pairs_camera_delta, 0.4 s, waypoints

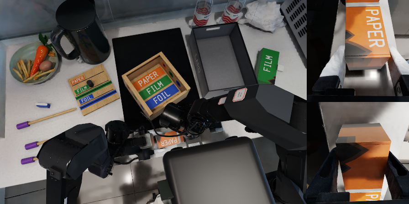R 126 118 711, 6 29 96, 19 94 -30, 46. L 29 143 709, 89 -5 45, 20 94 -29, 46. Camera 743, 0 -29 -96

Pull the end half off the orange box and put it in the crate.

R: position x=+20 y=-4 z=+1 rotation rx=+0.0 ry=-0.6 rz=-0.1 grip=-46 | L: position x=-1 y=+1 z=+0 rotation rx=-0.3 ry=-0.5 rz=-0.1 grip=-45
